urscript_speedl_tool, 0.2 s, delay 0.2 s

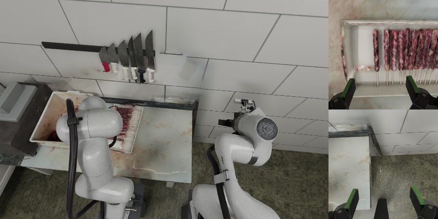R 353 799 413, 5 86 51, 100 0 -9, 91. L -373 1192 552, 2 100 0, 13 -1 99, 91. Camera 1356, 1 85 52, 100 -2 0

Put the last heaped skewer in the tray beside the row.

speedl(in_tool([0.000, 0.000, 0.000, 0.00, 0.00, 0.00]), a=5) # right
rq_move(0) # right
speedl(in_tool([0.000, 0.000, 0.000, 0.00, 0.00, 0.00]), a=5) # left
rq_move(0) # left
